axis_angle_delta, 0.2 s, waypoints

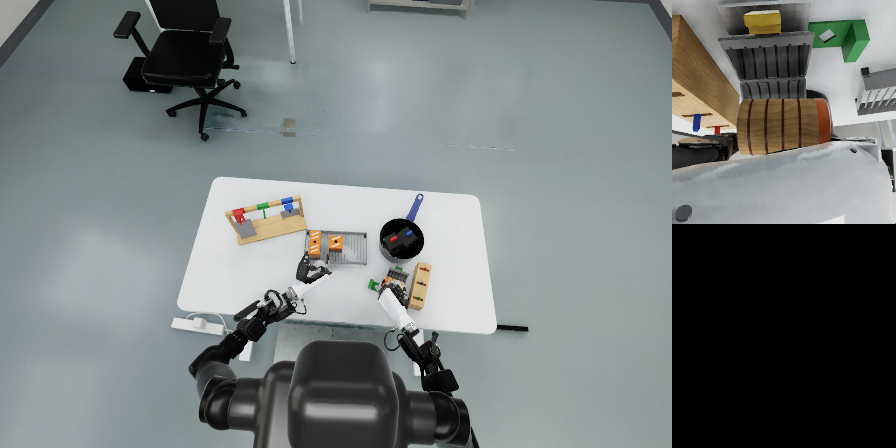R 370 -191 58, 74 -17 -65, 28 96 6, 66, tips -52 94 196, -53 191 182, -63 128 153, -84 130 144, -104 131 134. L 461 89 67, 99 6 -13, 2 -96 -28, 65, tips 39 110 194, 40 195 190, 56 130 159, 76 134 150, 96 137 141. Camera 67 10 1147, 43 2 -90, 7 -100 2

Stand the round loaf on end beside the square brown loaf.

right position: 0.0 0.6 1.0; rotation: 0.88 -0.43 0.20 2.1; gripper: 2.1; thumb: 0.0 -0.1 0.0; index: 0.0 0.0 0.0
left position: -0.2 -0.7 1.4; rotation: 0.69 -0.71 -0.10 9.6; gripper: 6.9; thumb: 0.0 0.0 0.0; index: 0.0 0.0 0.0
